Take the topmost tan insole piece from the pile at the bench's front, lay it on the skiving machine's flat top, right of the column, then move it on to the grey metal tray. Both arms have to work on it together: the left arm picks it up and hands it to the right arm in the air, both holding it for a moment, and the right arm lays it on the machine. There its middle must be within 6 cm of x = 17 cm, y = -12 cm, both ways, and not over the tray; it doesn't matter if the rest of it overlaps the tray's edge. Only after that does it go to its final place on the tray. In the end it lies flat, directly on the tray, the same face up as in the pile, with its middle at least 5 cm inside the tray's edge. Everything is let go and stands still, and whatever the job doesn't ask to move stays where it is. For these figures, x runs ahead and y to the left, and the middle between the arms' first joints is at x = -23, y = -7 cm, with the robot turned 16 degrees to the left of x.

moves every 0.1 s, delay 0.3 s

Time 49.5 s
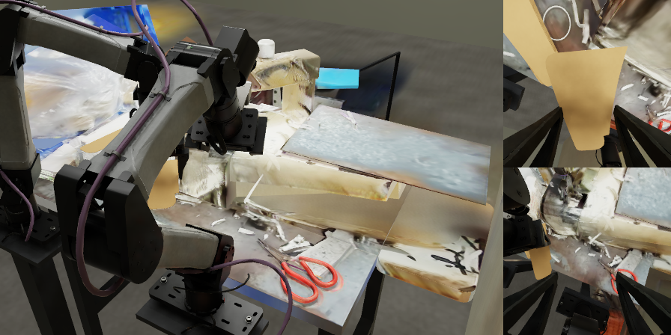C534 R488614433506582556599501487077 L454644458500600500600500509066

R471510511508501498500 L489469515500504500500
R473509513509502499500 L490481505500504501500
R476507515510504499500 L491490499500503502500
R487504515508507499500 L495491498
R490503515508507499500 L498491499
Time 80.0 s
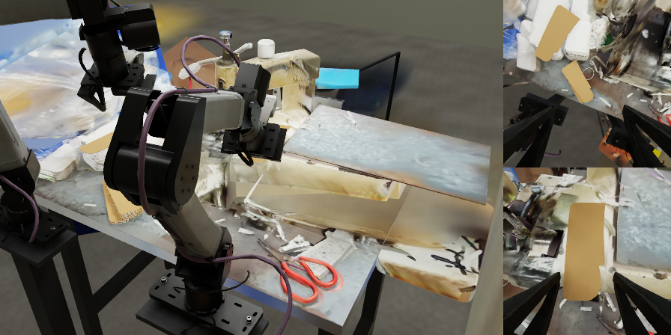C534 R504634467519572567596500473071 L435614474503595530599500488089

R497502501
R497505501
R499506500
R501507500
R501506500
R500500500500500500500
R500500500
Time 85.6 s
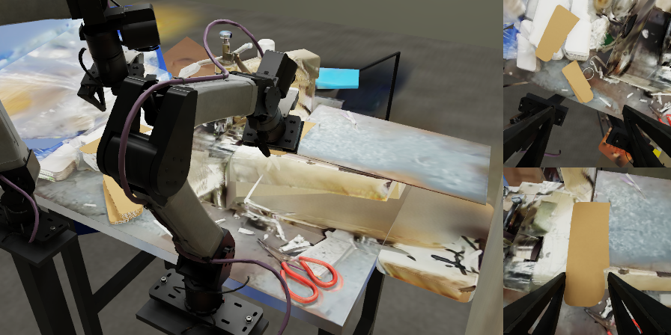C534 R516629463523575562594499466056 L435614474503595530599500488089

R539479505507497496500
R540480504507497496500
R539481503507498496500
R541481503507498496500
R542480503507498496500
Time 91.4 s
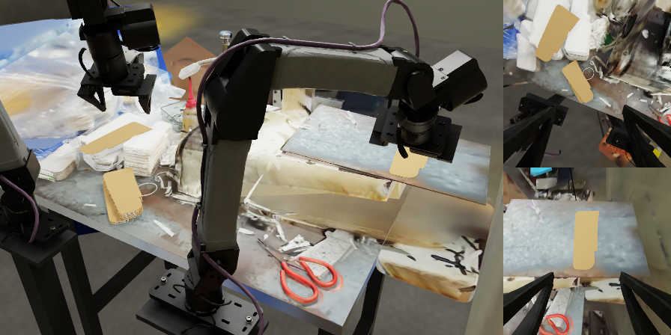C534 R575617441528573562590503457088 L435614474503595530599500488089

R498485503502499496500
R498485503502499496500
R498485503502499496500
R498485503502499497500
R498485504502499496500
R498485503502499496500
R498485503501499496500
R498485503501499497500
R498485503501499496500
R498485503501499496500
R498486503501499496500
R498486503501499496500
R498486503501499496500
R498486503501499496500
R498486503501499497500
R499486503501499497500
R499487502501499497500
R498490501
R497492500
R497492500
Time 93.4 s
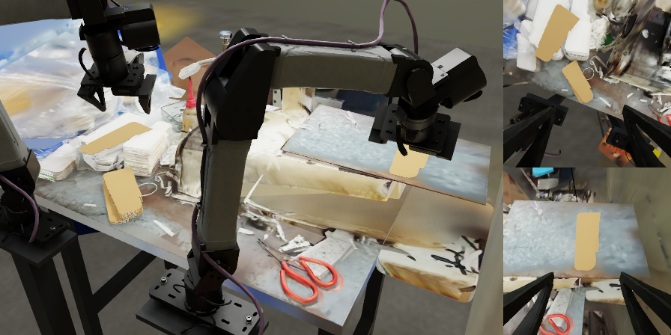C534 R574615442528573563590502458088 L435614474503595530599500488089

R497492501
R497492501
R498492500
R498492501
R497492501
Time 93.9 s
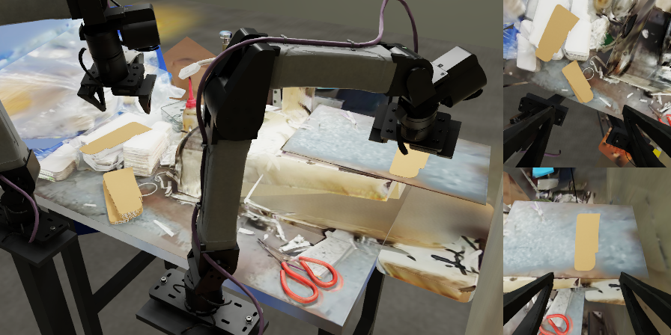C534 R574615442528573563591502458088 L435614474503595530599500488089

R498492501
R498492501
R498492501
R498492500
R498492501
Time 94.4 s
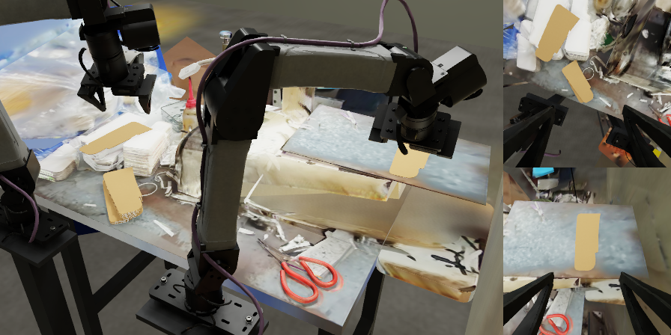C534 R574615442528573563591502458088 L435614474503595530599500488089

done
